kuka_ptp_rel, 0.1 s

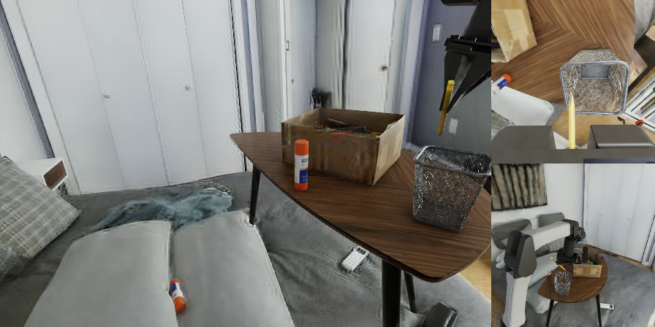R joints -4 109 108 -86 -16 60, 347 56 198, 8 26 -96, -89 -42 -19, 5. Camera 32 465 304, 88 -28 -39, -32 -94 -6

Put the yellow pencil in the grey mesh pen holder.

PTP_REL {A1 0.00, A2 0.02, A3 -0.38, A4 0.37, A5 0.06, A6 0.16}
GRIP(0.0)
